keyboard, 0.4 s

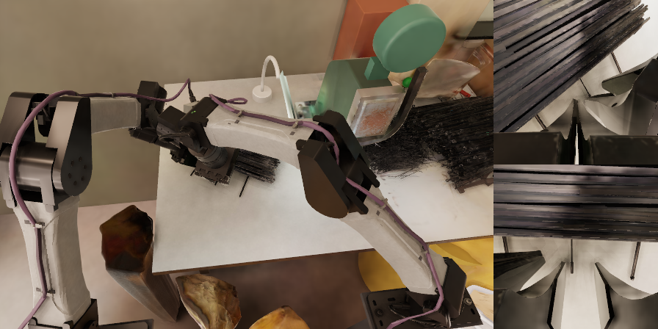R -67 641 407, 16 92 37, 93 -2 -36, 31. L -101 630 441, 81 58 5, 45 -58 -68, 0. Camera 658, 0 82 57, 100 0 0

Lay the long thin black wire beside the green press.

R> a1 x1 L> f1
